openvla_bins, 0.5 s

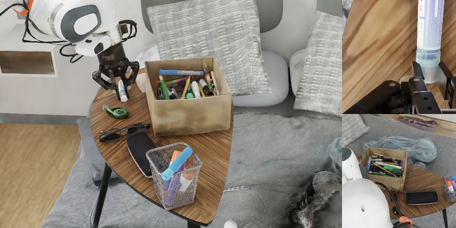R -136 -56 1639, 20 82 54, 97 -24 0, 21. Camera 820, -1 -86 -52

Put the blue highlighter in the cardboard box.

128 129 128 129 128 129 93
